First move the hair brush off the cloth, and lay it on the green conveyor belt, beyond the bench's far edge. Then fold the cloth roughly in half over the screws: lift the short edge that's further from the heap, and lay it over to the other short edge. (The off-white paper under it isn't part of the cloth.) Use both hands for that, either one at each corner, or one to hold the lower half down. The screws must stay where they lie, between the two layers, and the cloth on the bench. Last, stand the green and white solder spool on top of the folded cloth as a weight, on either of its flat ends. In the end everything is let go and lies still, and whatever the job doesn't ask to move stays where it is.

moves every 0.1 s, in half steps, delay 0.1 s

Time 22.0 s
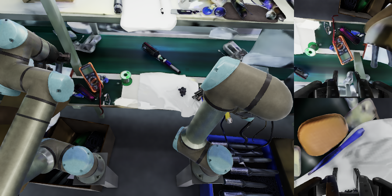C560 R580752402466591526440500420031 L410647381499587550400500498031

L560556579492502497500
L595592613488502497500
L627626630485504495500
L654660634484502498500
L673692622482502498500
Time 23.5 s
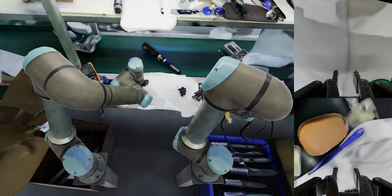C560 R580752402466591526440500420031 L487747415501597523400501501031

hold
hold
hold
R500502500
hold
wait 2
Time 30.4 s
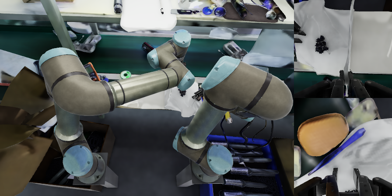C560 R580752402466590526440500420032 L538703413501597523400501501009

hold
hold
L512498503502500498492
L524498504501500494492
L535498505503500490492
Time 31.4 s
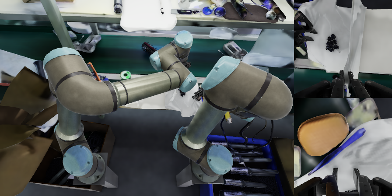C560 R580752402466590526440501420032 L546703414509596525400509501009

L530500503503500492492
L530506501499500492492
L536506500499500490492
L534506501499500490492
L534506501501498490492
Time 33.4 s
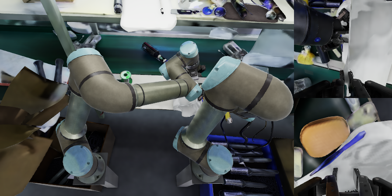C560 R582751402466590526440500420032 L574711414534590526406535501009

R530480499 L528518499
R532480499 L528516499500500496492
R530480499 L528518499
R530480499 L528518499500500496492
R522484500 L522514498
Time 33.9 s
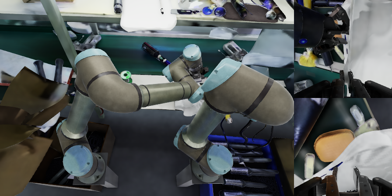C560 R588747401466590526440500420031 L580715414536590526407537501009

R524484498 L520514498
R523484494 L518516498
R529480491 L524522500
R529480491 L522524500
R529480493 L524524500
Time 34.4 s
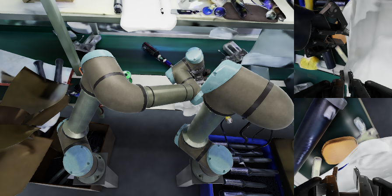C560 R593744400466590526440500420031 L584720413537589526407538501009

R529480493 L522524500
R529480491 L524522500
R529480491 L524522500
R522484494 L518516498
R519484490 L516518498
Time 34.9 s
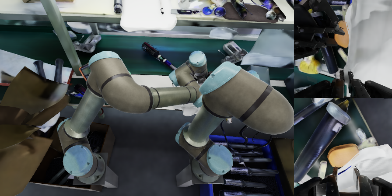C560 R599740398466590526440500420031 L589725413537589526407538501009

R517484484 L514520499
R520480480 L518528500
R518480478 L516528500
R518480478 L516528500
R520480478 L516528498
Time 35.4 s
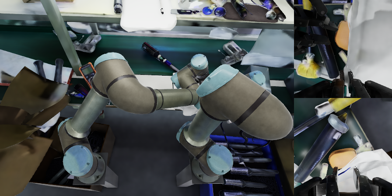C560 R603737394466590526440500420031 L592730413537589526407538501009

R520480478 L518526498
R520480478 L518526498
R515484485 L514520501
R511484485 L510520501
R507484485 L508520499
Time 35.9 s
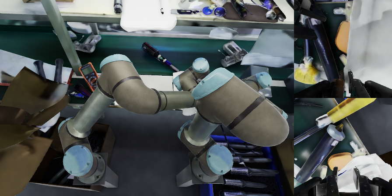C560 R607733389466590526440500420031 L595736413537589526407538501009

R508480483 L510522499
R507484485 L508520499
R507484487 L506520501
R507486489 L506518499
R507486489 L506516499
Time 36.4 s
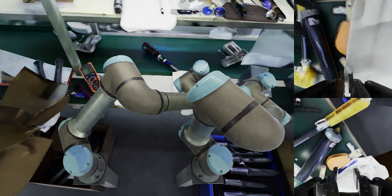C560 R608730386466590526440500420031 L597740413537589526407538501009

R505488489 L506514499
R505490491 L506512499
R505490491 L506512499
R505492493 L504510500
R503490494 L504508500
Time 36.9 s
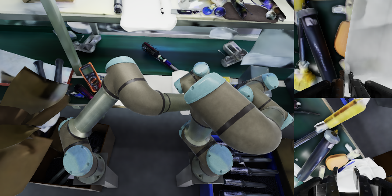C560 R609728384466590526440500420031 L598743413537589526407538501009

R503492494 L504508500
R503492494 L504508500
R504494496 L504508500
R504494496 L504506500
R504494496 L504506500
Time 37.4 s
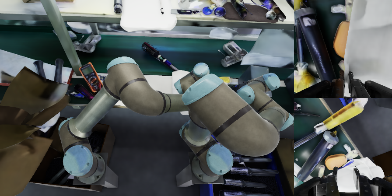C560 R609727383466590526440500420031 L598744413537589526407538501009

R504494496 L504504500
R504494498 L504504500
R504494496 L504504500
R504492496 L502506500
R504494496 L504506500
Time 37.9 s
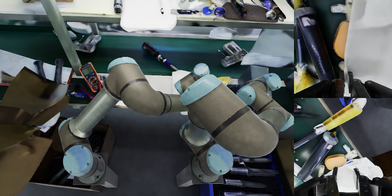C560 R609726382466590526440500420031 L599745413537589526407538501009

R502494496 L504506500
R504494496 L504506500
R504494496 L502506500
R504496498 L502504500
hold
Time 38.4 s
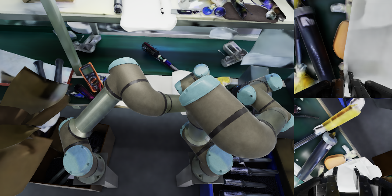C560 R610725381466590526440500420031 L599746413537589526407538501009

hold
hold
hold
hold
hold
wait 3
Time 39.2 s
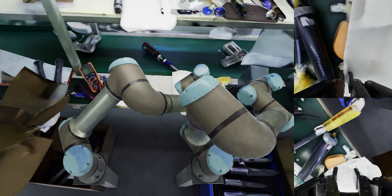C560 R610724381466591526440500420031 L599747413537589526407538501009

L500500500500500500516
L500500500500500500516
L500500500500500500516
L500500500500500500507
hold
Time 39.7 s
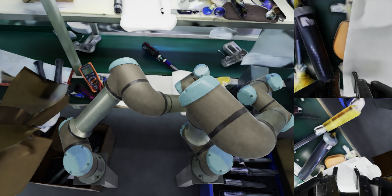C560 R610724381466591526440500420031 L599747413537589526407538501024

hold
hold
hold
hold
hold
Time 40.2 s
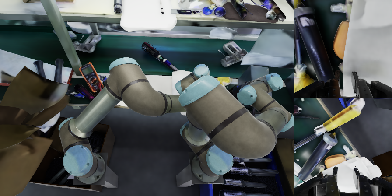C560 R610724381466591526440500420031 L599747413537589526407538501024

hold
L488456499500500500510
L476412500500500500510
L440394504500500500540
L412412509500500500540
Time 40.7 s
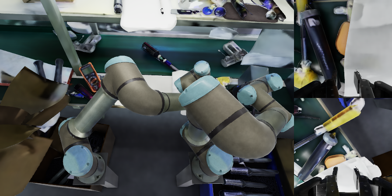C560 R610724381466591526440500420031 L597738413536589526407538501034

L390428509500500500540
L390424509500500498539
L428452505500500498526
L468476503500500500513
hold
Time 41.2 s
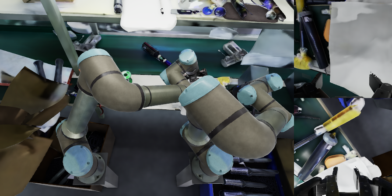C560 R610724381466591526440500420031 L577723415537589526408538501087

hold
hold
hold
L485500508502502500500
L446502527506504503500
L385506555513506507500
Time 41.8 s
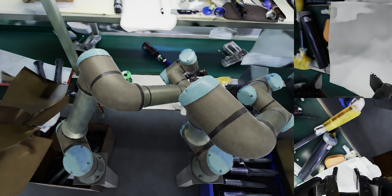C560 R610724381466591526440500420031 L576723415537589526407537502088

L327506577519506512500
L277510584522508516500
L244512575524510520500
L221512561522512522500
L214514538523512526500
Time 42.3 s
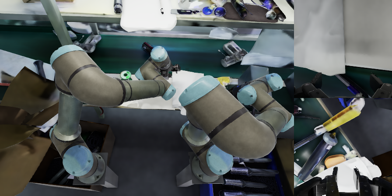C560 R610724381466591526440500420031 L532726431528588537404526513088

L224514517519512526500
L248514494517510527500
L285512481514508523500
L335508476510506519500
L396506480505504512500
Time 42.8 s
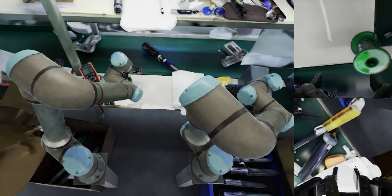C560 R610724381466591526440500420031 L475730432515587547403504523088

L453500491503502506500
L488500497
hold
hold
hold
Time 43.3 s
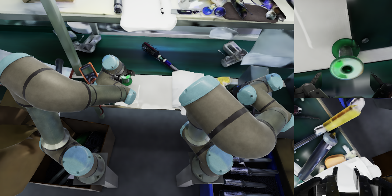C560 R610724381466591526440500420031 L466730431512587549403500524088

L501508506
L501518512
L500528518
L500526518
L501528514
L503528512
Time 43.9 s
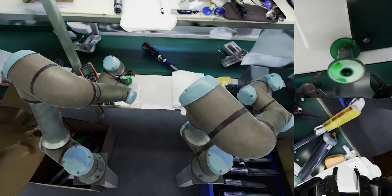C560 R610724381466591526440500420031 L466734433512587549403500524088

L503532510
L501532510
L501524508
L500512504500500500460
L500502502500500500460
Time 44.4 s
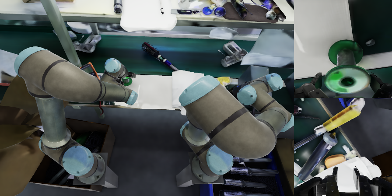C560 R610724381466591526440500420031 L467741435512587549403500524087

L500500500500500500460
L500500500500500500460
L500500500500500500460
L500500500500500500460
hold
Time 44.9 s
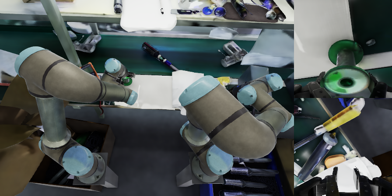C560 R610724381466591526440500420031 L467741435512587549403500524076

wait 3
L500470500
L500440500
L530424501
L560434500
L554462499
L524480500
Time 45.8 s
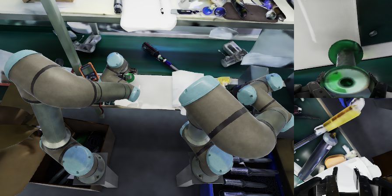C560 R610724381466591526440500420031 L473730435512587548403499524076

hold
hold
L539498504500506498490
L643502506500522498490
L781510493500542500490
L726510488500534500490
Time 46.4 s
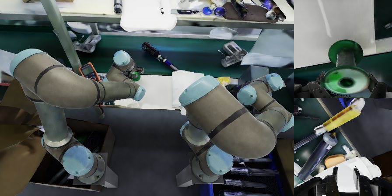C560 R610724381466591526440500420031 L489729436516586548405500532076

L767514456500540500490
L796520419500544500490
L770518423500540500490
L709520415500532502490
L636514434500522502490
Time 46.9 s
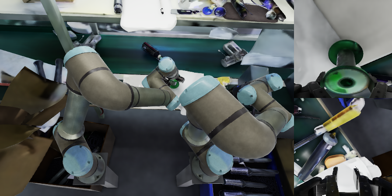C560 R610724381466591526440500420031 L549732424530586540419500559076

L621510440500518500490
L527504485
hold
hold
hold
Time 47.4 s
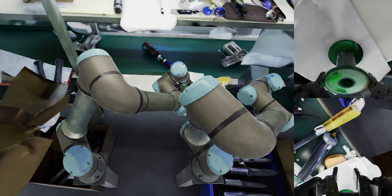C560 R610724381466591526440500420031 L565733416533587538425500566076

L500504500
L500506500
L500506500
L500506500
L500508500
L500508498
L500506498
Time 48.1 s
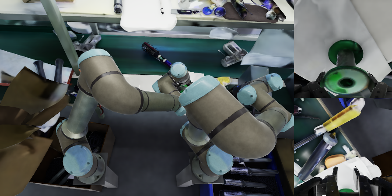C560 R610724381466591526440500420031 L565735416533586538425500566076

L498506498
L500506500
L500508500
L500508500
L500506500
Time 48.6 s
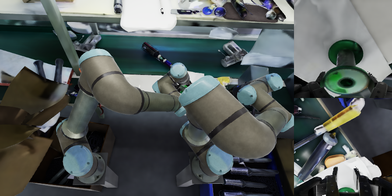C560 R610724381466591526440500420031 L565736416533587538425500566076

L500506500
L500500500
hold
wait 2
L500500500500500500514
L500500500500500500512
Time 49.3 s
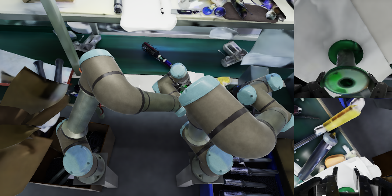C560 R610724381466591526440500420031 L565736416533586538425500566076

L500500500500500500512
L500500500500500500509
hold
hold
hold
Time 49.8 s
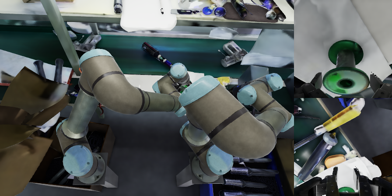C560 R610724381466591526440500420031 L565736416533587538425500566088

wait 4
L495454494
L489408487
L470374479
L457378474
L432396466
L420410460
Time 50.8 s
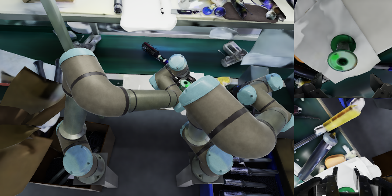C560 R610724381466591526440500420031 L560715412533586538425500566088

L409420455
L409418455
L441448472
L473478487
hold
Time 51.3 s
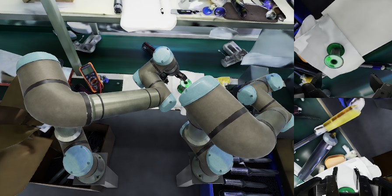C560 R610724381466591526440500420031 L543699404533586538425500566088

L500504498
hold
hold
hold
hold
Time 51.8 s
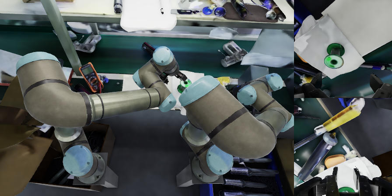C560 R610724381466591526440500420031 L543699404533586538425500566088

hold
hold
hold
hold
hold
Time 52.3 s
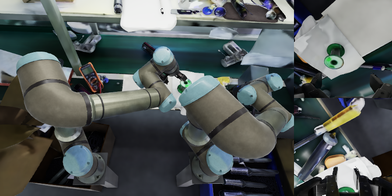C560 R610724381466591526440500420031 L543699404533586538425500566088

hold
hold
hold
hold
hold
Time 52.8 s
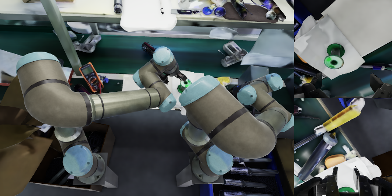C560 R610724381466591526440500420031 L543699404533586538425500566088

done
